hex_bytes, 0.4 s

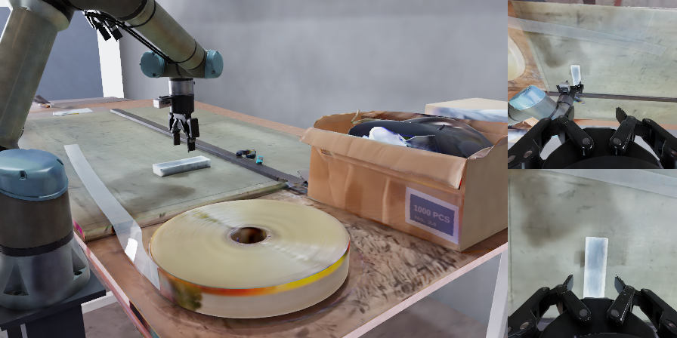R -223 345 1344, -1 100 0, -62 0 78, 87. L -422 13 1368, 42 86 29, -60 3 80, 88. Camera 422, 0 30 96, 100 0 0

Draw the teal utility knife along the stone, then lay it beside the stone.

3865AF799718825372778A0263EC8D7F2765810000
